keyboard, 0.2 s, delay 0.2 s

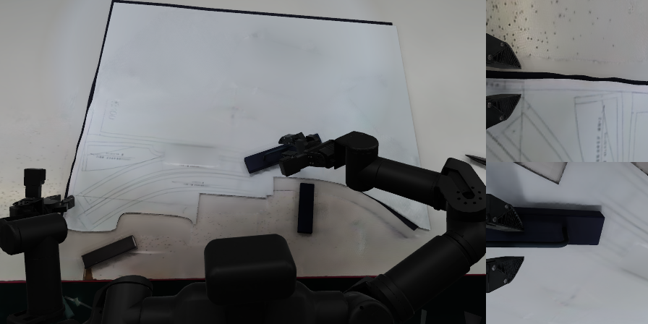R 144 1190 527, -42 81 42, -29 -55 78, 33. L -527 1228 361, 2 87 50, 100 0 -4, 34. Camera 1257, 1 93 37, 100 -1 0

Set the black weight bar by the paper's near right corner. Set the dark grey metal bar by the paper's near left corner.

R> d2 r9 s6 L> d1 r10 s1
